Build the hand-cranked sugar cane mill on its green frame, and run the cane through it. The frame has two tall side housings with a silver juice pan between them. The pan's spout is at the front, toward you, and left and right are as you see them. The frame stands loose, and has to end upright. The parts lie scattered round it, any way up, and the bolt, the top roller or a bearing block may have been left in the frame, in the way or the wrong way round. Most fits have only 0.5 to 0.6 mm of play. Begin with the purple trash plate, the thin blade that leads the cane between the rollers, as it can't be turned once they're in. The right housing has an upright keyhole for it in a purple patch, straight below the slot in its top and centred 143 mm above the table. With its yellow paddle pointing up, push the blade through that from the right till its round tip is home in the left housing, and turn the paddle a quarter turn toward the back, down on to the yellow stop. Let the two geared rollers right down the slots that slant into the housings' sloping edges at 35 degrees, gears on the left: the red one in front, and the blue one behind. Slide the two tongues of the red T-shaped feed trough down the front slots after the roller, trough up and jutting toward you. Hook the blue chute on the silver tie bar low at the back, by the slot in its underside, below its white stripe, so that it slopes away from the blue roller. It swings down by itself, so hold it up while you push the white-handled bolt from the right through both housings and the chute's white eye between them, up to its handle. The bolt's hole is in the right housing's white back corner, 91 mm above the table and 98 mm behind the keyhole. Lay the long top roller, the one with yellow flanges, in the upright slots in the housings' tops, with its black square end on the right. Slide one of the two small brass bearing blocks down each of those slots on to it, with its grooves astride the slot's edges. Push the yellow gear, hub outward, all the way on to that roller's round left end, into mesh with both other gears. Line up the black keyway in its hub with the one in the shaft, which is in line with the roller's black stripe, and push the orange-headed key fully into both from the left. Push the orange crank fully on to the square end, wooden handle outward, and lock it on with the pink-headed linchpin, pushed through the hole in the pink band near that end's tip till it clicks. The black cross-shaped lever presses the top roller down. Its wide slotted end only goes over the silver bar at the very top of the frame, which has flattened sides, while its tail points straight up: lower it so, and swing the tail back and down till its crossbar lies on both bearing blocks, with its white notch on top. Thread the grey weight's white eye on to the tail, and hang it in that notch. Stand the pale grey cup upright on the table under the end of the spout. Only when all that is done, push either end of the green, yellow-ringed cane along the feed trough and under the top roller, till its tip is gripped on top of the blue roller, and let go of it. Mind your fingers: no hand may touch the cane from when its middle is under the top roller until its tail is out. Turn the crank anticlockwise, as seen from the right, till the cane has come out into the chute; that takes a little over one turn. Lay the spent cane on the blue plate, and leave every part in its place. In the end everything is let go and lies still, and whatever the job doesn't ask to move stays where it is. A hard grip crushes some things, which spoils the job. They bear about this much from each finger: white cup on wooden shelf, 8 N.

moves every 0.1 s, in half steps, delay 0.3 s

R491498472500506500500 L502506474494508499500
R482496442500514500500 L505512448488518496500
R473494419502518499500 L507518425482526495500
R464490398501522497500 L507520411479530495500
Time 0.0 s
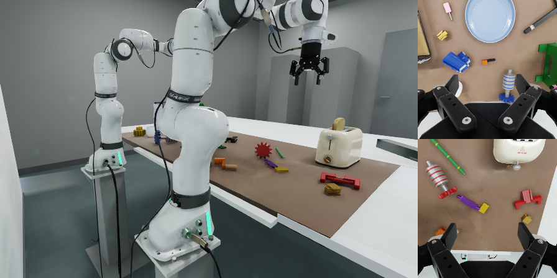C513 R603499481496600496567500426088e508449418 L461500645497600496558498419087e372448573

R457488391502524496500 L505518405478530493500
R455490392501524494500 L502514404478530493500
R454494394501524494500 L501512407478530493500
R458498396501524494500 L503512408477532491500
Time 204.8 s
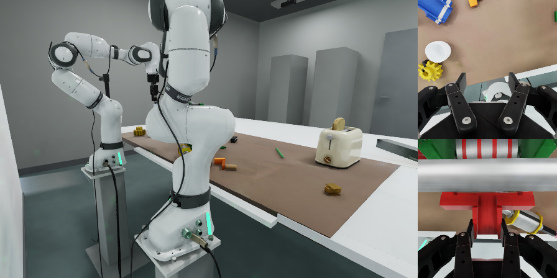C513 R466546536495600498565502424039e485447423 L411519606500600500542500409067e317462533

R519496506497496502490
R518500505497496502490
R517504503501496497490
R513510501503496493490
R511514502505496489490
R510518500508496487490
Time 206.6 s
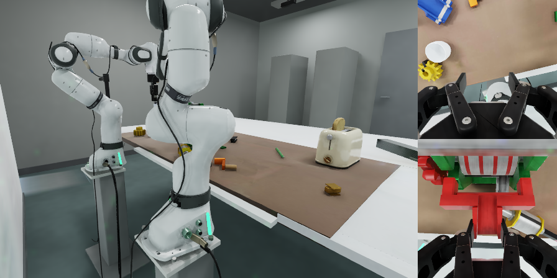C513 R466547535499600502566502425039e484447421 L411519606500600500542500409067e317462533

R506494523493498505490
R508496519496496501490
R507502514499496496490
R508506509504496492490
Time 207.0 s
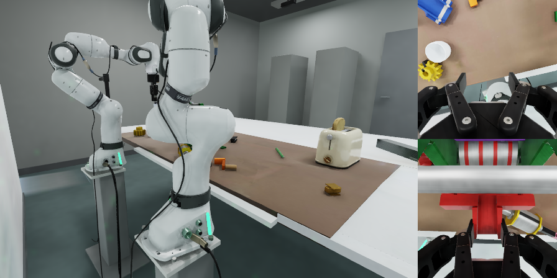C513 R467545536496600499565502424039e485447422 L411519606500600500542500409067e317462533

R511508505506496488490
R513512501510496486490
R512512497509498484490
R512512492509498484490
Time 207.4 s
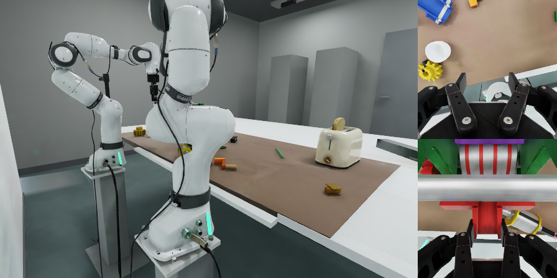C513 R467544537495600499565502424039e485447423 L411519606500600500542500409067e317462533

R509512489506500488490
R506514488502500492490
R503514491498500497490
R500514493493500500490
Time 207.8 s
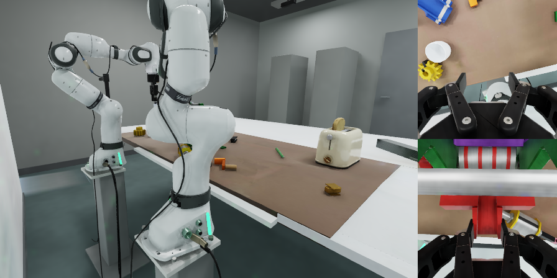C513 R468546536499600503567503425039e484447421 L411519606500600500542500409067e317462533

R496514498491500504490
R494514499487500509490
R491514504485500510490
R489512512487498509490
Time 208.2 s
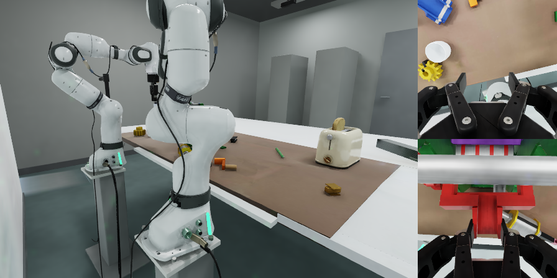C513 R468546535499600503567503426039e484446419 L411519606500600500542500409067e317462533

R488512521492498506490
R488512528496498501490
R489510530501498497490
R488508532504498492490
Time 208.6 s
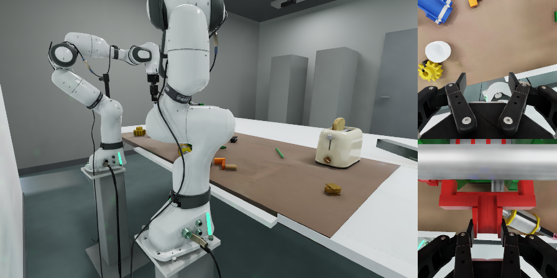C513 R468546534496600500566502425039e484447420 L411519606500600500542500409067e317462533

R491508533506498488490
R495506532508498487490
R503506525505498489490
R508508519500500493490
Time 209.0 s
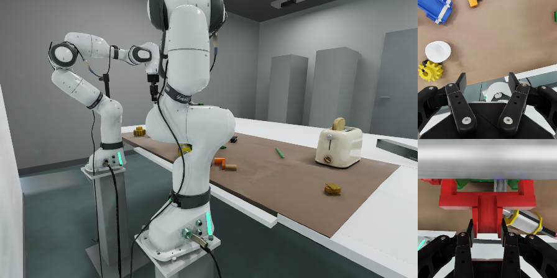C513 R466547535496600500566503425039e484447421 L411519606500600500542500409067e317462533

R515508514498500497490
R520508511496500498490
R520508511
R514508510
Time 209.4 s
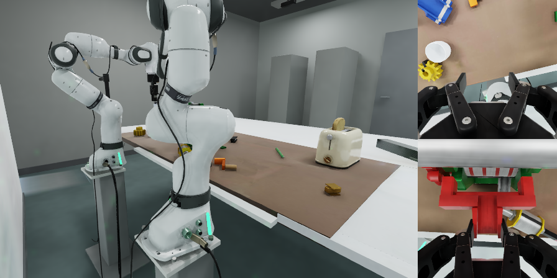C513 R466546536498600502567503425039e484447421 L411519606500600500542500409067e317462533

R510508510
R507506510
R507506510
R507506510
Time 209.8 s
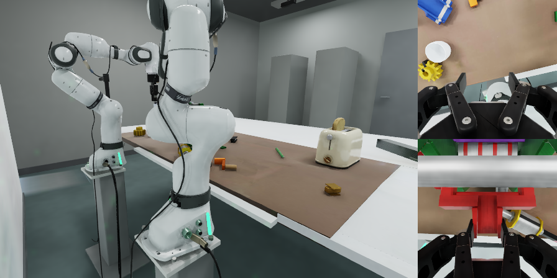C513 R467546536498600502566503425039e484447421 L411519606500600500542500409067e317462533

R505506511
R505506511
R502506511
R500504507
R499502506
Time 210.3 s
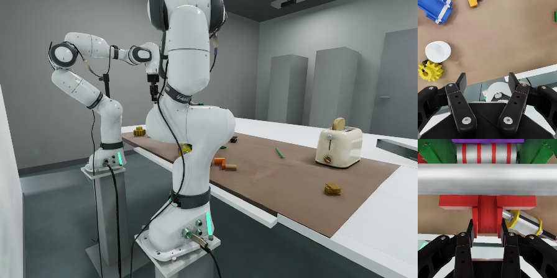C513 R468547536498600501566502425039e485447422 L411519606500600500542500409067e317462533

hold
R499496498
R498496497
R498496497
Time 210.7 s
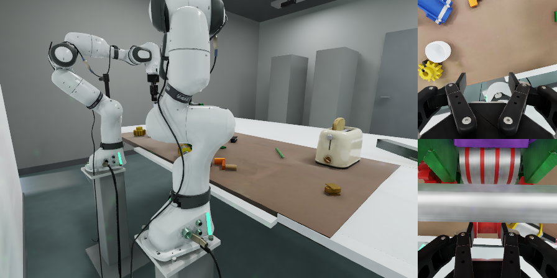C513 R468548538498600500567501425039e485448424 L411519606500600500542500409067e317462533

R498496497
R498496497
R499496496
R499496496
R499496496
R499496496
R499496496
R499496496
R499496496
R502498496
R505500497
R508506502
R512510506501498502490
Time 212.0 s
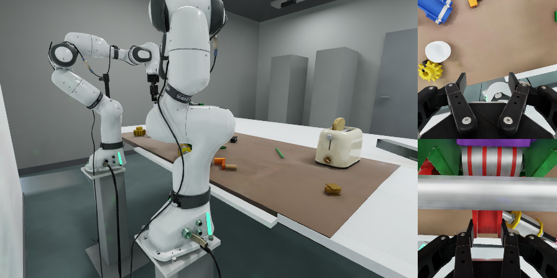C513 R468547538499600500567501426039e485448424 L411519606500600500542500409067e317462533

R512510506
R517514510
R519516514
R517516515
R520518518
R522520521
R522520521503496501490
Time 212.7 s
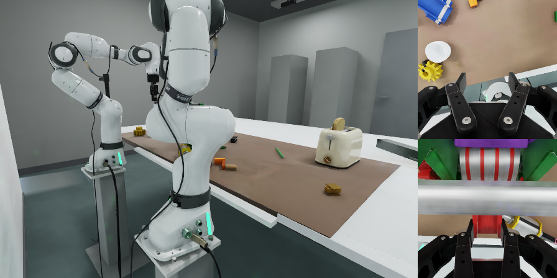C513 R468547537499600500567501425039e485447424 L411519606500600500542500409067e317462533

R518520522
R515518521
R512516521
R512516521
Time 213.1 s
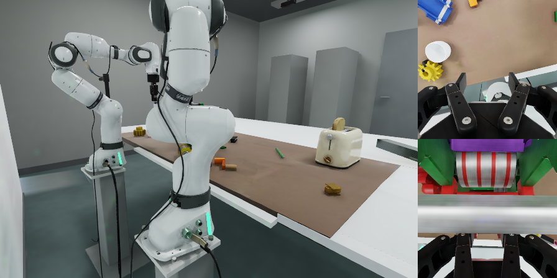C513 R470548538499600500566501425039e485447424 L411519606500600500542500409067e317462533

R512516521
R510514518
R505512514
R503508512
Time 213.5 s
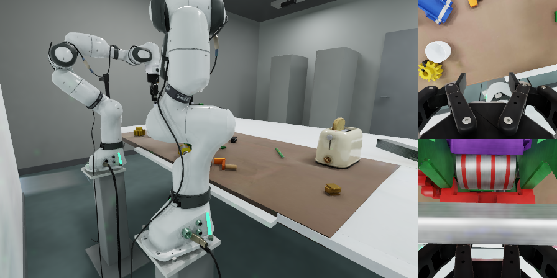C513 R471548538499600501567501426039e485448424 L411519606500600500542500409067e317462533

R503508512
R502504506
R499500503500500500490
R499500503500500500526
R499500503500500500526
R499500503500500500526
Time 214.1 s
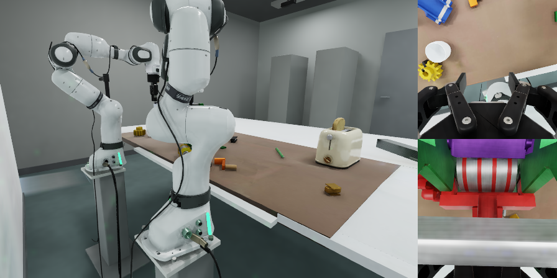C513 R471549539499600501567501426039e485448425 L411519606500600500542500409067e317462533

R498500501500500500521
R497502499500500500507
R494502499
R494502499
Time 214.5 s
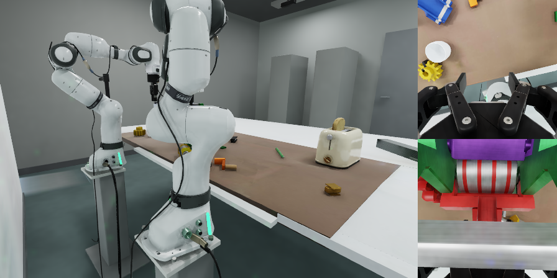C513 R471549539499600501567501426057e485448425 L411519606500600500542500409067e317462533

R494502499
R496502498
hold
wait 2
R501478497
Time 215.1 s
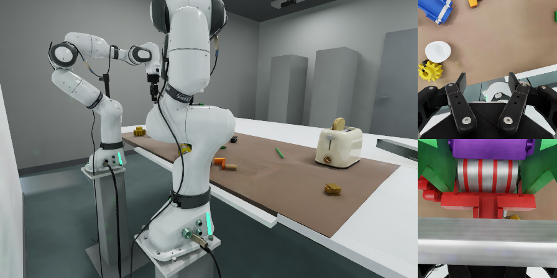C513 R471549539499600501567502426065e485448425 L411519606500600500542500409067e317462533

R501454497
R506418488498506504500
R514388474497508507500
R529378444498520518500
R537378416498530528500
R549398406498538536500
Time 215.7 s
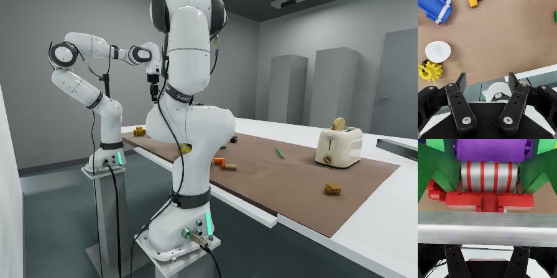C513 R472545540499600501567501426065e485447423 L411519606500600500542500409067e317462533

R555416404499540537500
R554440412499542537490
R549456423499542537490
R546468437501542536490
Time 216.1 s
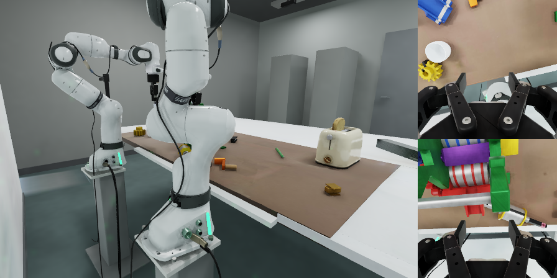C513 R477530534491600501557506418065e485446415 L411519606500600500542500409067e317462533

R546474447501544536500
R544480458501546536500
R543484463499548534500
R542490473499550534500
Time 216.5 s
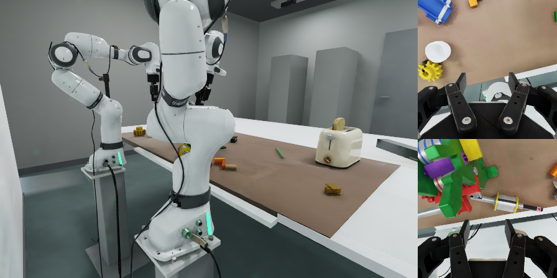C513 R489522524473596505534514407055e486445404 L411519606500600500542500409067e317462533

R542494481499550534500
R544500489499550534500
R545506498501550533500
R548514510502552530500
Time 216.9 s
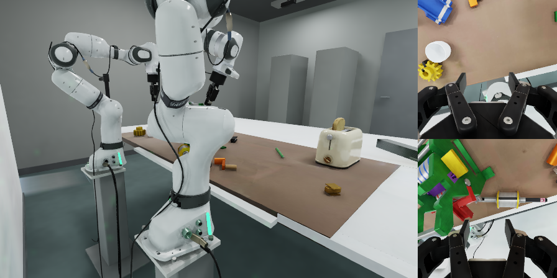C513 R498521521463592511513517402055e487445401 L411519606500600500542500409067e317462533

R548520520502552530500
R551530533500552529500
R554538540500552529500
R556544549500552529500
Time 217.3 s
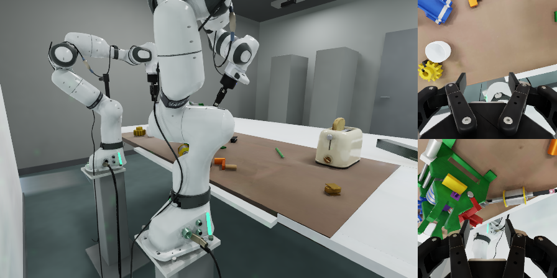C513 R508524521453586522484516403055e488445400 L411519606500600500542500409067e317462533

R555548555500550529500
R539536543499538523500
R536538546499534520500
R536536553499534520500
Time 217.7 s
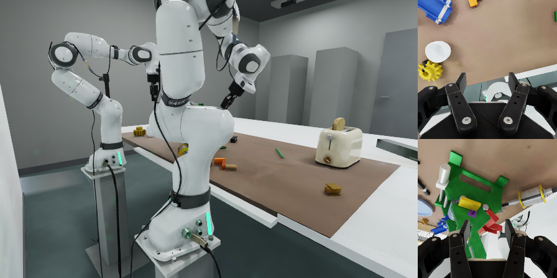C513 R517530526451580534458513410055e491445404 L411519606500600500542500409067e317462533

R536534556501534519500
R539540563501534519500
R540542565501532519500
R538540566502530518500
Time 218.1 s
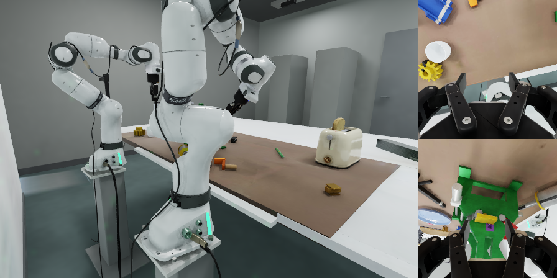C513 R524538531451577542443508418055e494445411 L411519606500600500542500409067e317462533

R532530561501524516500
R517524554502518513500
R507516549502514511500
R499510544504512509500
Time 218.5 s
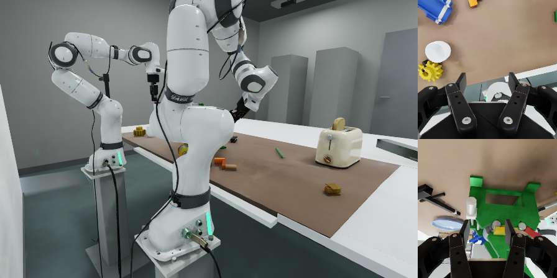C513 R528546537453574548432504427055e497447418 L411519606500600500542500409067e317462533

R492506542505508507500
R487502538505508507500
R488500535505506507500
R489500534505506507500
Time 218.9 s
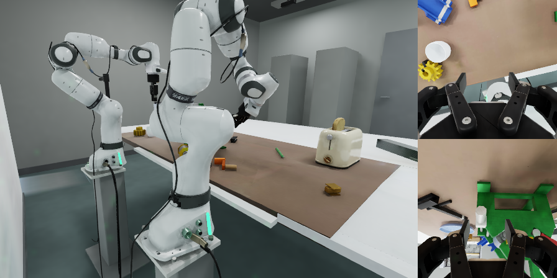C513 R531552542454573550427501431055e500449424 L411519606500600500542500409067e317462533

R489500534505506507500
R491500536506506505500
R491496533506506505500
R492492527506504505500
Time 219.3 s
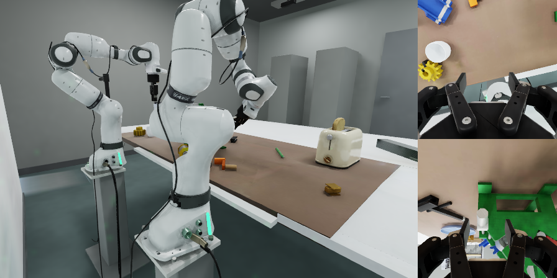C513 R530554544454573550426500432055e500449426 L411519606500600500542500409067e317462533

R494488523506502505500
R496486522506502505500
R495486521506502505500
R495486521506502505500
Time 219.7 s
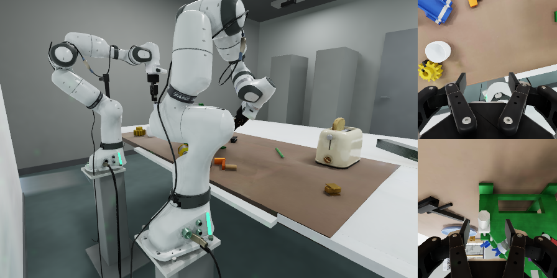C513 R530556546454573551425500433055e501450428 L411519606500600500542500409067e317462533

R495488518505502504500
R498492511
R499496506
hold
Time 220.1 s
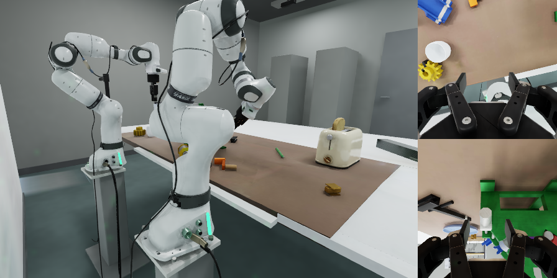C513 R529555548454572552425500434055e501450428 L411519606500600500542500409067e317462533

hold
hold
hold
hold
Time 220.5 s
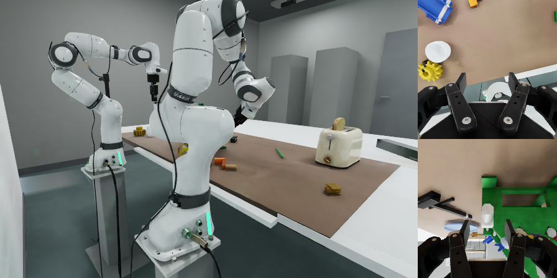C513 R529554549454571553424500435055e501450429 L411519606500600500542500409067e317462533

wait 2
R488516511
R480530521502500499500
R480532521
R483538524
R485536525
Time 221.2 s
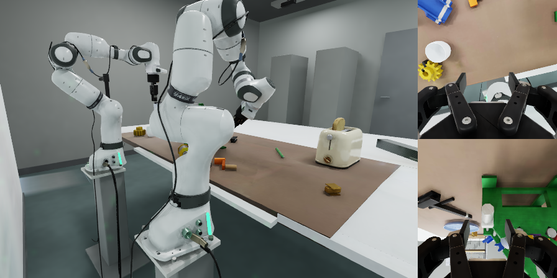C513 R528555550453570554425500434055e501450429 L411519606500600500542500409067e317462533

R488530525
R491522523
R494520519
R495516518
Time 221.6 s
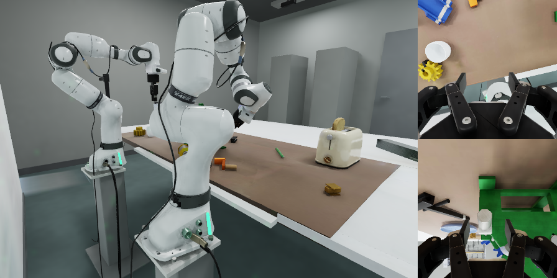C513 R525559552452570554425500434055e502451432 L411519606500600500542500409067e317462533

R495516518
R494516519
R494518519
R494518516
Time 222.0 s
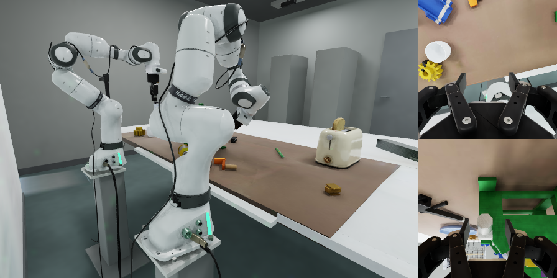C513 R524562554452570554425500434055e502453435 L411519606500600500542500409067e317462533

R497514514
R500510510
R501504509
R503502508
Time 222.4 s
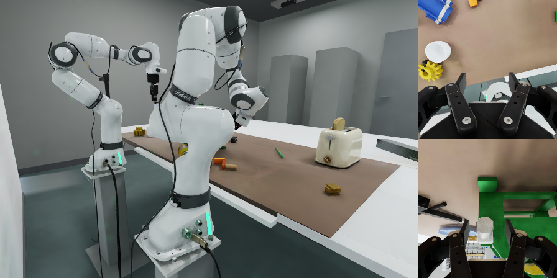C513 R522564556452570554425499434055e502453436 L411519606500600500542500409067e317462533

R502502506
R502502506
R501504504
R499502503
